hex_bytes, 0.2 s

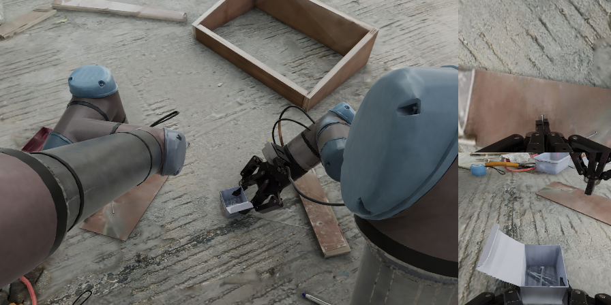R 27 741 442, -70 67 -23, -31 0 95, 47. L -238 725 487, 0 100 0, -27 0 -96, 2. Camera 759, 0 78 62, 100 0 0

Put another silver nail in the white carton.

80080080080080080077E800800805800800800FEF
